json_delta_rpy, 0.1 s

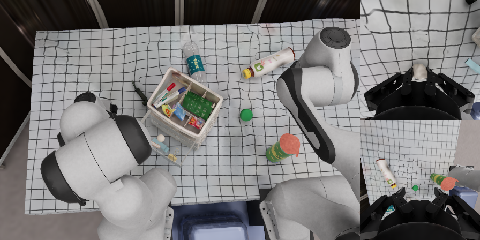R 321 -245 297, -5 -1 -100, -100 -3 5, 85. L 270 377 33, -14 -6 -99, -10 -99 8, 36. Camera -61 141 1352, 29 -2 -96, -6 -100 0

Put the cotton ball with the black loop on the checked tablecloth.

{"left": {"grip": 0.10}}
